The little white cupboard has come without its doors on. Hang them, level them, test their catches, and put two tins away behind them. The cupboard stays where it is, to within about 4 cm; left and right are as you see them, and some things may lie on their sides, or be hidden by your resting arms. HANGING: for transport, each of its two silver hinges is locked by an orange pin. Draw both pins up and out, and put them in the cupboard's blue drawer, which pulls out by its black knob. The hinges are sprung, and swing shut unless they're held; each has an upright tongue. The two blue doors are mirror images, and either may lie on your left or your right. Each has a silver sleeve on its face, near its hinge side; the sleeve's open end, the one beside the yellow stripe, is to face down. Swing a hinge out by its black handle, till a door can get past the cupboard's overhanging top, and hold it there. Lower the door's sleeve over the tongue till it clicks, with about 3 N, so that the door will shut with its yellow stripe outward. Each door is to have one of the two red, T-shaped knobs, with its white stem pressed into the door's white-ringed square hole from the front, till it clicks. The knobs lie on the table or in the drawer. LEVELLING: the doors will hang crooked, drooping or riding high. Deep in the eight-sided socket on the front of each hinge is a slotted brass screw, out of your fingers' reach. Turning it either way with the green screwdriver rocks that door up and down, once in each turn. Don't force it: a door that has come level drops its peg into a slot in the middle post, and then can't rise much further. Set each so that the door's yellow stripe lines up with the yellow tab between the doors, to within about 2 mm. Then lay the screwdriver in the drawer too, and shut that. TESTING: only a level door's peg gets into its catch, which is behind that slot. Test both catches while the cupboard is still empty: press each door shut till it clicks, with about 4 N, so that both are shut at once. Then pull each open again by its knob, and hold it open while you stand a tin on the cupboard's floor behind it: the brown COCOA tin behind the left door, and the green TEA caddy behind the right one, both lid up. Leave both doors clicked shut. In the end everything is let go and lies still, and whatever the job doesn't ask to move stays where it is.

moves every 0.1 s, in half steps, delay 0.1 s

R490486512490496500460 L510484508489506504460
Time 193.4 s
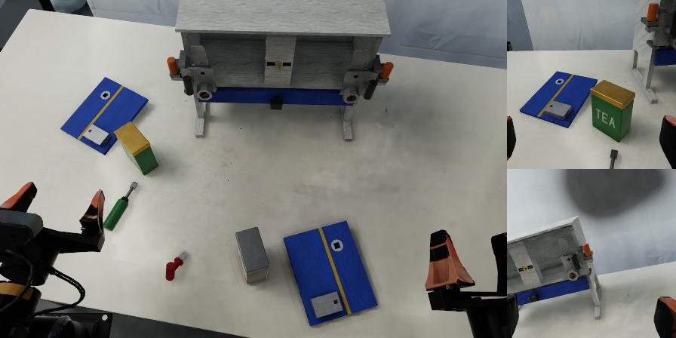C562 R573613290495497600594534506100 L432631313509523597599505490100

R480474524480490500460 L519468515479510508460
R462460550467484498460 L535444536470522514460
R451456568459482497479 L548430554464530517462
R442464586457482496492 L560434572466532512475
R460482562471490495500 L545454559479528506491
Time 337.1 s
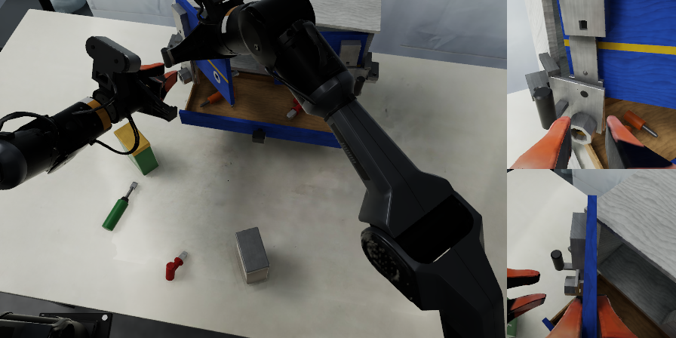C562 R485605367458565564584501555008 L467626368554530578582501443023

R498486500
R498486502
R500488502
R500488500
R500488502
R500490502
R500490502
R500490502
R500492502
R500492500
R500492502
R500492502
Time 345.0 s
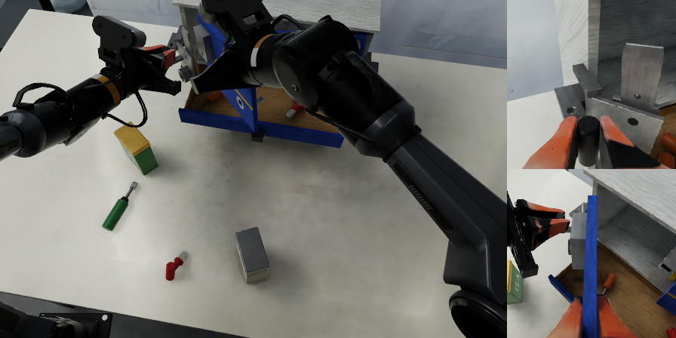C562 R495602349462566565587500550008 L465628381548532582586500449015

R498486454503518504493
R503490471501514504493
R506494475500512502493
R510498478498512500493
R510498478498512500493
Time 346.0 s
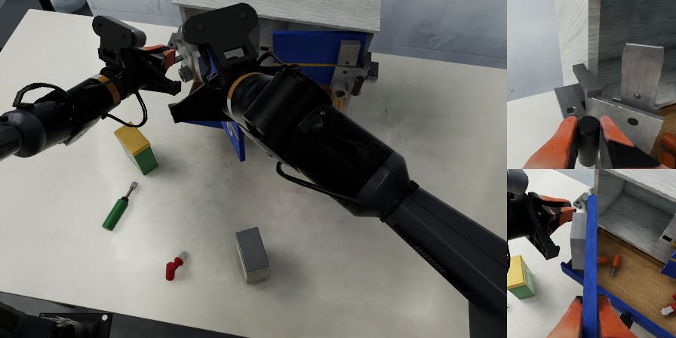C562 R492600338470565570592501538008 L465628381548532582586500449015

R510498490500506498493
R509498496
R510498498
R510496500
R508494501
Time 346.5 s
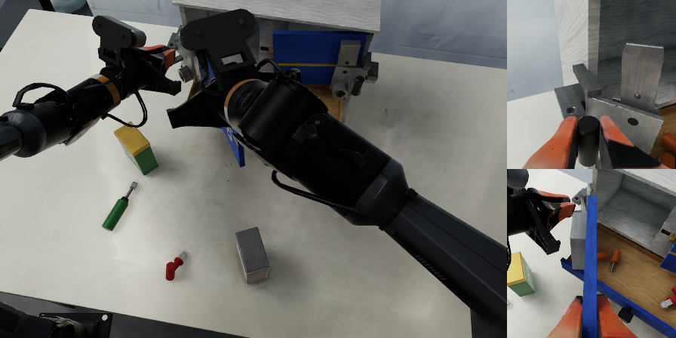C562 R493600337472565570593500537008 L465628381548532582586500449015

R508496499
R506496499
hold
hold
hold
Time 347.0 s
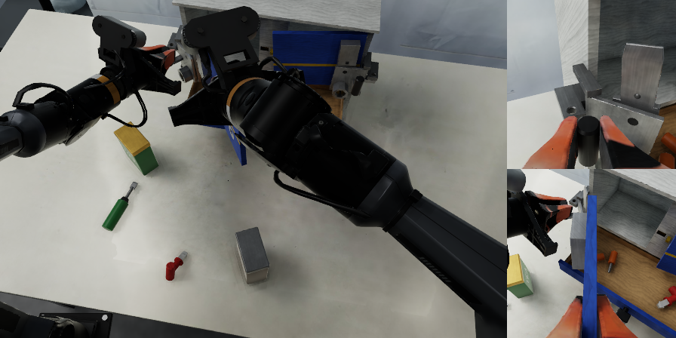C562 R494600337473565571593500536008 L465628381548532582586500449015

hold
L503500491
L503500485
L506502477
L507502472
L508500478
L512502477
L516502475
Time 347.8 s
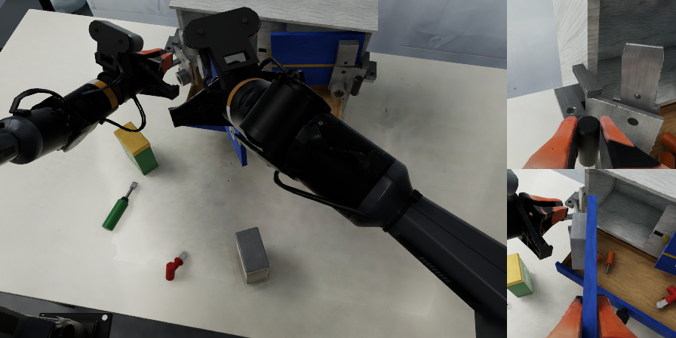C562 R494600337473565571593500536008 L464628379547532582587500450015

L516502475
L520502474
L521502472
L523502471
L524502477
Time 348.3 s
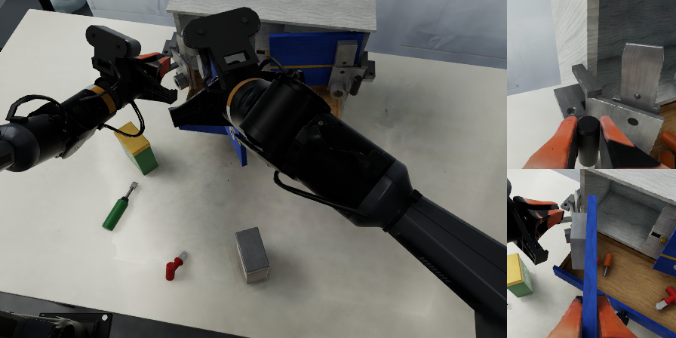C562 R494600337473565571593500536008 L463628376546532583587500452015

L525502481
L525502483
L526502485
L526502485
L526500485500506500490
L524500486
L521502490
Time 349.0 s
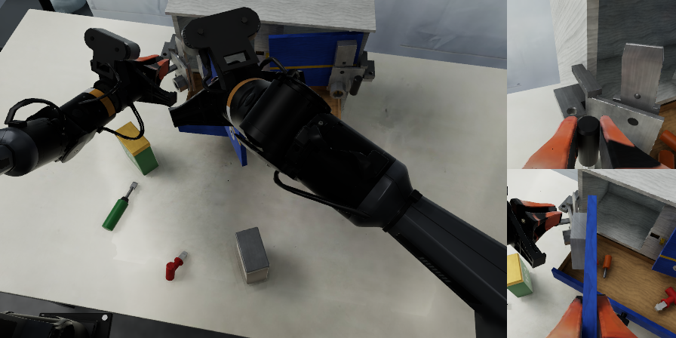C562 R494600337473565571593500536008 L463628375545532583588500452015

L519502492
L519500494
L517500495
L517500495
L515500495
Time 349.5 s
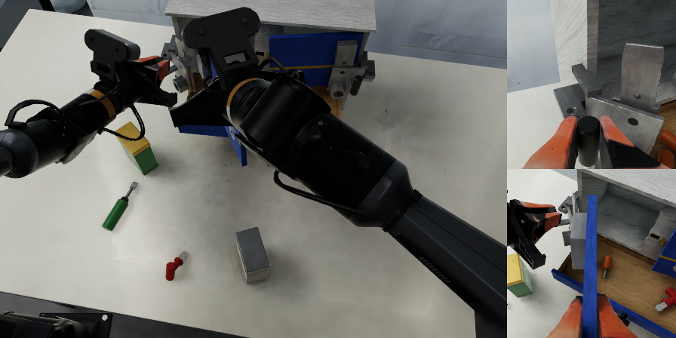C562 R494600337473565571593500536008 L463628375545532583588500453015

L515500495
L513500496
L514500497
L512500498
L508500499
L506500499
L504498499
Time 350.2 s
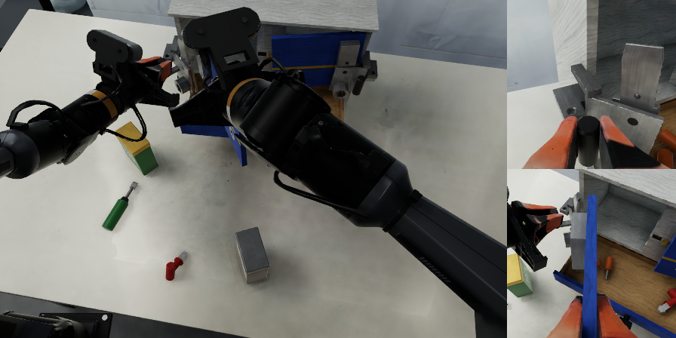C562 R494600337473565571593500536008 L464628374546532583588500452015

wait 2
L505500493
L510500486
L513500479
L514500475
L510500476
L506502477
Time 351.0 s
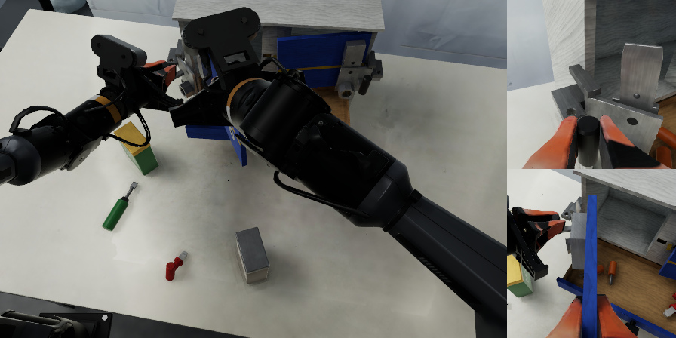C562 R494600337473565571593500536008 L467628371547531582587500450015

L501500486
L498500488
L498502488
L497502486
L497502486
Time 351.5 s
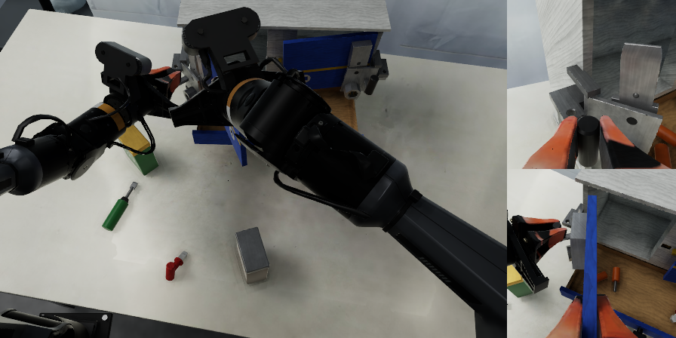C562 R494600337473565571593500536008 L469628367548531582586500450015

L497502486
L496502487
L493502493
L489502498
L488502500
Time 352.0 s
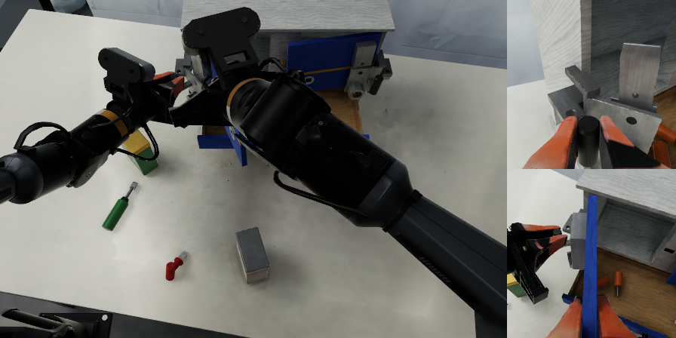C562 R494600337473565571593500536008 L470628365548531582586500449015

L488502500
L488502500
L488502502
L488502502
L488502502
L488502502
L490502502
L491502504
L491502504
L491502504
L491502504
L491502504
L492502503
L492502503
L492500503
L494500501
L496500501
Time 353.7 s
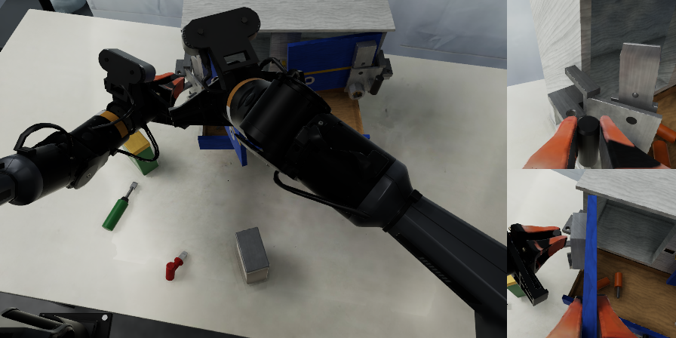C562 R494600337473565571593500536008 L470628365548531582586500449015

L496502501
L496502503
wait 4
L498500500498500500514
L498500500498500500509
L498500500498498498506
L502514498490496492500
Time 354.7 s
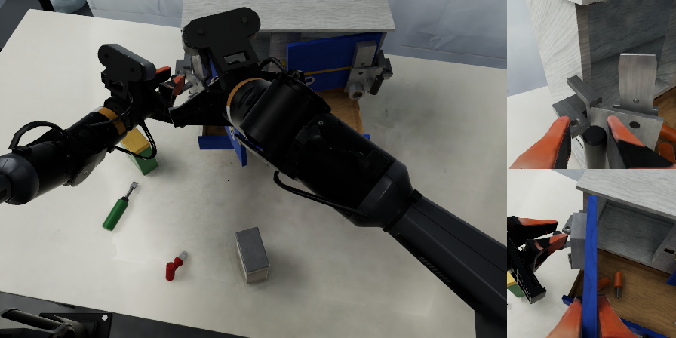C562 R494600337473565571593500536008 L470625365548530582585507448024

L500520498490496490500
L502518498490496492500
L497512505493504493500
L492510510495510497500
L490504512498512498500
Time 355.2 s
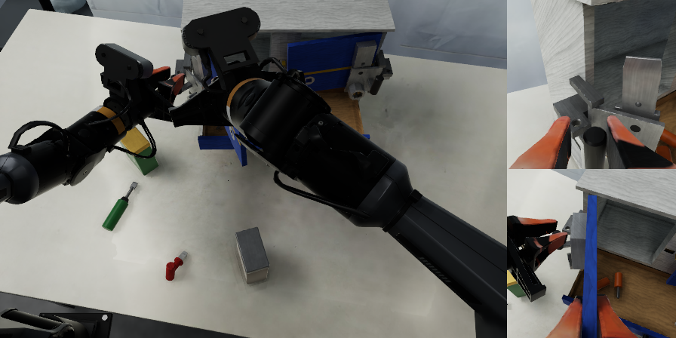C562 R494600337473565571593500536008 L469626366550530581585501448024

L496502509500510502500
L494500511500512502500
L492500514500516502500
L493498516500518502500
L492498514500518500500
